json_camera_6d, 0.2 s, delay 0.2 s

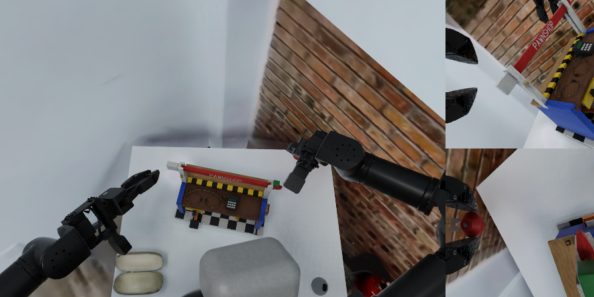R 256 22 1115, 3 8 100, -86 -50 7, 39. L -207 71 972, 55 -50 67, -75 6 66, 35. Camera 1248, 2 -41 -91
{"right": {"position": [0.256, 0.022, 1.115], "rotation": [-0.506, 0.861, -0.053, -0.862, -0.502, 0.067], "gripper": 0.039}, "left": {"position": [-0.207, 0.071, 0.972], "rotation": [0.365, 0.866, 0.343, -0.750, 0.055, 0.659], "gripper": 0.035}}

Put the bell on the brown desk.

{"right": {"position": [0.220, 0.028, 1.071], "rotation": [-0.317, 0.947, -0.051, -0.947, -0.319, -0.038], "gripper": 0.000}, "left": {"position": [-0.175, 0.057, 0.953], "rotation": [0.519, 0.824, 0.228, -0.695, 0.251, 0.674], "gripper": 0.036}}
